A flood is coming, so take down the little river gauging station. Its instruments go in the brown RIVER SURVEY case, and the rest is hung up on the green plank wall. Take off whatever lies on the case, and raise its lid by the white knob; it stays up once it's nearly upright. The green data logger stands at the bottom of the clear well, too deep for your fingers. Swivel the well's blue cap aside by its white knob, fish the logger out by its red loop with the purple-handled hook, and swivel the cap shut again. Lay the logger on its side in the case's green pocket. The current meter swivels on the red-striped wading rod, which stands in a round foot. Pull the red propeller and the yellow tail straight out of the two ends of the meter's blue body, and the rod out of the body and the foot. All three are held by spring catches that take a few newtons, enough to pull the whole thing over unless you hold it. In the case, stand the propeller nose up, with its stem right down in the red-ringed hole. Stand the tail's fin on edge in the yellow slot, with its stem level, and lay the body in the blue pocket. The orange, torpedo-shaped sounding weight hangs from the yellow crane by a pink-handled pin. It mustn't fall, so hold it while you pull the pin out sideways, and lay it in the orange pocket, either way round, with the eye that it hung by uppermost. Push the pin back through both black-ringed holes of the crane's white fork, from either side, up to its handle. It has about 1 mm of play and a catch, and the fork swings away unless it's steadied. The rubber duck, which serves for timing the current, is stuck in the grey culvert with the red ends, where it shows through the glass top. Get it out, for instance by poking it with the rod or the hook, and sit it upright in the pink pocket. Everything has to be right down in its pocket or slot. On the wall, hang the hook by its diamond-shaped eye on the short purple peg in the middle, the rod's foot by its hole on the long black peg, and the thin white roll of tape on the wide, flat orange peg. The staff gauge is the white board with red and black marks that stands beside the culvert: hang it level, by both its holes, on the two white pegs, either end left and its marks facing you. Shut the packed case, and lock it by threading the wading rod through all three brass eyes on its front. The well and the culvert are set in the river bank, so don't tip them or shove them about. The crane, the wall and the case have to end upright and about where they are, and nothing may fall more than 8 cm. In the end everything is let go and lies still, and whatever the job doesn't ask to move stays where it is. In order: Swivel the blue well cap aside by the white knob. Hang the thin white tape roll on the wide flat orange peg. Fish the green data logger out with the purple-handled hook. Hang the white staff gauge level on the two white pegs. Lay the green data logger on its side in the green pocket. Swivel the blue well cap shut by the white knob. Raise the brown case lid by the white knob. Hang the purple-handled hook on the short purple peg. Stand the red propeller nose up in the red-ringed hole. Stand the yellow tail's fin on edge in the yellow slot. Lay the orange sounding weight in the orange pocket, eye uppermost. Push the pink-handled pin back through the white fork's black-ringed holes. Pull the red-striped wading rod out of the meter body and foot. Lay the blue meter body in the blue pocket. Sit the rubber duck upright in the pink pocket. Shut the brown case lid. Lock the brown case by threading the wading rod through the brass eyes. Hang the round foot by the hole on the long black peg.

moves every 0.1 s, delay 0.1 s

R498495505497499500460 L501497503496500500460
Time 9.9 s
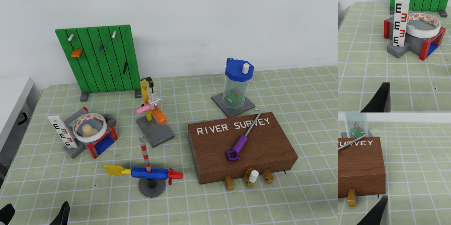C549 R586607293501536593600497500100 L432609294503535594600494499100

R495490509495497501460 L502495506491501499460
R491481520493496502460 L503489513487501499460
R487473529493494502472 L504484520485501498469
R484473536493494502484 L506485527484501498482
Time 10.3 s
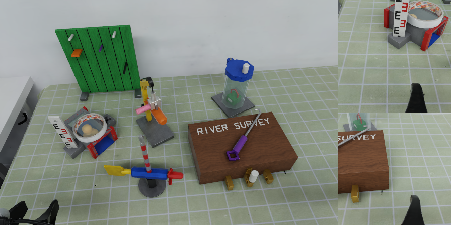C549 R584605297498546589600498503043 L433608296503549587600495500043

R483476540493495502495 L507487531484501498494
R485482534494497502500 L506490526488501498500
R485484536495498501500 L506492528489500499500
R485486538496498501500 L506496529487500499500
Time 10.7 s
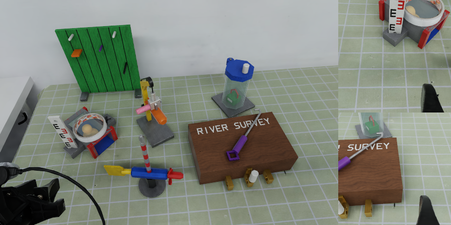C549 R580600307492553584600501508038 L434605304504562579600493500037

R484486541496498500500 L507497531486500499500
R483486542 L507499534486500499500
R482488543498499500500 L509501536485499499500
R482489544498499501500 L510502537485499499500
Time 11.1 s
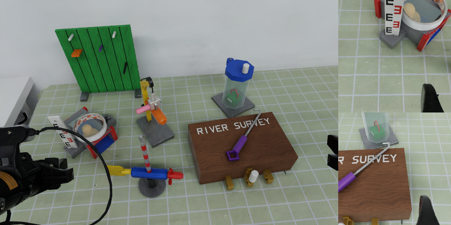C549 R576597319491558581600502509038 L436605315504573568600494501037

R482490545 L511504538485498499500
R481492544 L511506538484499500500
R480494543499499500500 L511507538485499501500
R479494543 L511508538485498501500
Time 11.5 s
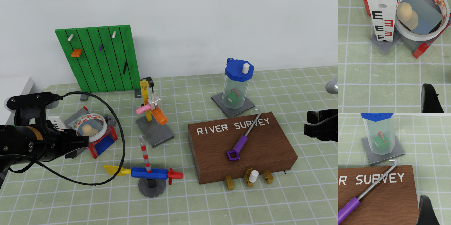C549 R571596333491561579600503509038 L439607328504584554600494503037

R479495544 L511509537485497501500
R481498542 L511509536486497501500
R481500542 L511510534486497501500
R480500541 L511511532487498501500
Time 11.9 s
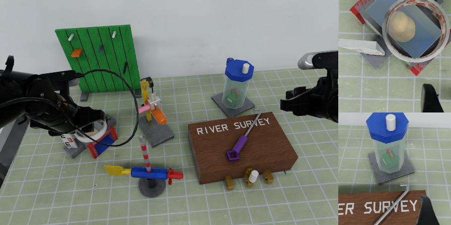C549 R563595348490561578599503511038 L443610343501592538600496507037

R480501541501501499500 L511511531488498501500
R480502540502501498500 L510511525489498501500
R481503537502501498500 L509509519491498501500
R483502532502501498500 L507507514493498500500
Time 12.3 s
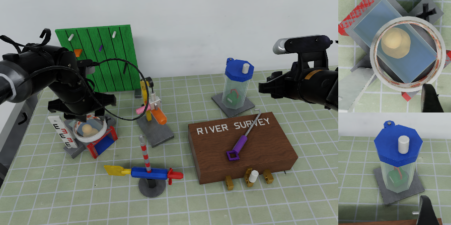C549 R557596361490561579599503510038 L446614352499596527600499509037

R486502527 L506505511495498500500
R492500518 L505503506497498500500
R493500515502502499500 L504501502
R494500514 L504500500
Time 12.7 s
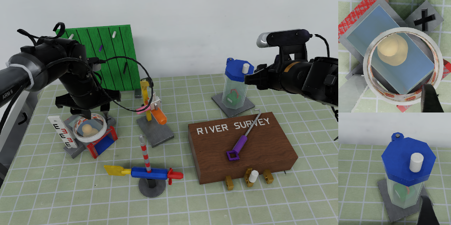C549 R554597367491560579600502510038 L447616355498597523599500510037

R493500514 L503499500
R494500512 L502499500
R495500511 L502499499
R495500510502501498500 L502499499
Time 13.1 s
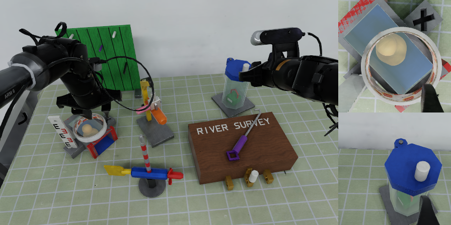C549 R552598371492559580600502509038 L447616355498597523599500511037

R495500510
R495499510
R497498508
R499498505
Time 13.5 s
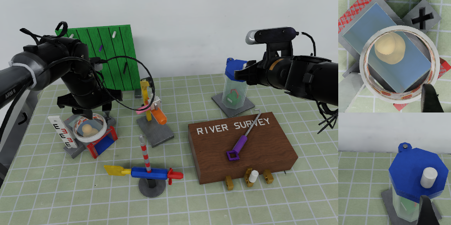C549 R550599373492558581600502508038 L448616355498597523599500511037

R500498503
R500498503
R500498503
R500498503
R500499502
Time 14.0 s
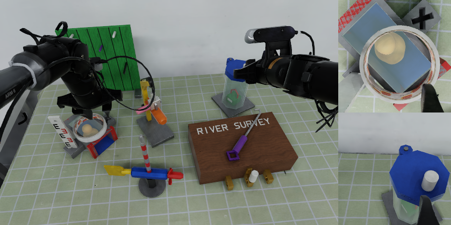C549 R550599374492558581600502508038 L448616355498597523599500511037

hold
hold
hold
R500503506 L498508502
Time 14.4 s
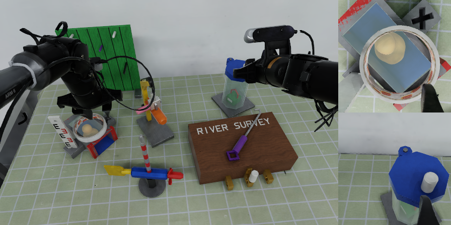C549 R550598374493558581600501508038 L448616355498597523599500511037

R500508512 L497515505
R499513518 L497524507
R498515521 L497530508
R499514521 L496530507
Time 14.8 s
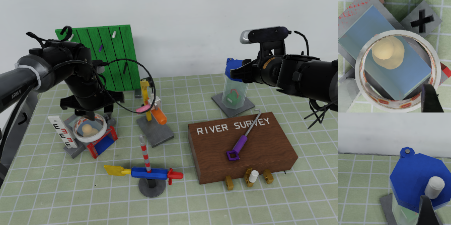C549 R549601378494558581600499508038 L448620357498597523599499511037

R499512520 L496528506
R499509516 L496522505
R499507513 L496518504
R500504508 L496512502
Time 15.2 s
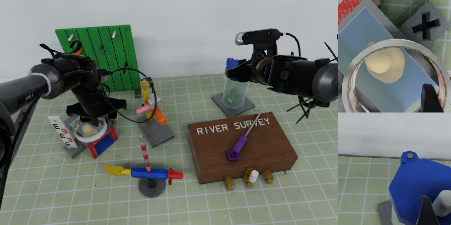C549 R549606384494559581600499508038 L448628358498597522599499510037

R500501505 L496507500
R501499502 L496505499
R501498501 L496504499
L496504499
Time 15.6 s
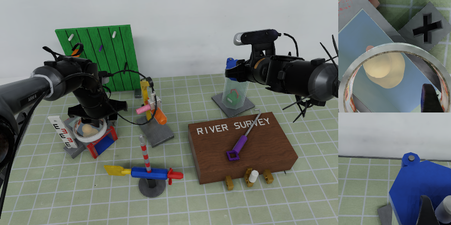C549 R548607385494559581600499508038 L448629359498597523599499510037

L496504499
R501499501500500502462 L497503499500499500463
R500499501500500501462 L499501499500500500463
R500499500500500501477 L500501500500500500478
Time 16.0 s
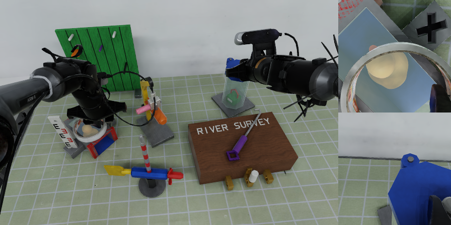C549 R549607385493558581600500508016 L447630359498597523599499511008

R500499500500500501485 L500500500500500500493
R500499500500500501485 L500500500500500500493
R500499500500500501485 L500500500500500500493
hold
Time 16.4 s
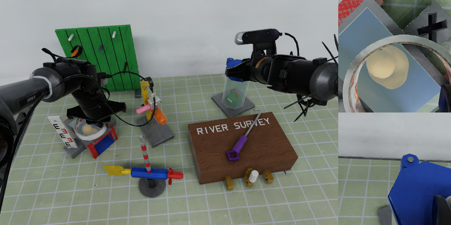C549 R549607386493558581600500509016 L447630359498597523599499511008

hold
R495499497
R490499495
R486500494
R483500493
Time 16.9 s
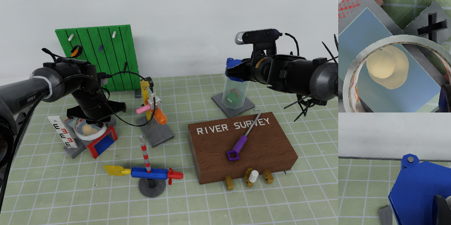C549 R548607385493558581600501508016 L447630359498597523599499511008

R480500494
R478499495
R478499498
R479499500
